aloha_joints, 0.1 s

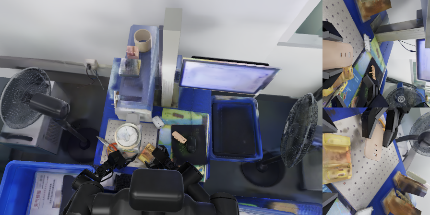R joints 11 -23 42 -119 1 42 11, 278 52 55, 44 64 -63, 82 -57 0, 102. L joints 38 35 -8 -112 12 -6 -21, 280 155 83, 66 -65 -38, -70 -71 0, 52. Camera 50 -12 1362, 36 2 -93, 9 -100 1
[0.661, 0.610, -0.142, -1.950, 0.204, -0.111, -0.361, 0.49, 0.186, -0.395, 0.733, -2.084, 0.012, 0.724, 0.192, 0.96]

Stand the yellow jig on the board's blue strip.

[0.661, 0.610, -0.142, -1.950, 0.204, -0.111, -0.361, 0.10, 0.174, -0.388, 0.751, -2.087, 0.019, 0.739, 0.197, 1.00]
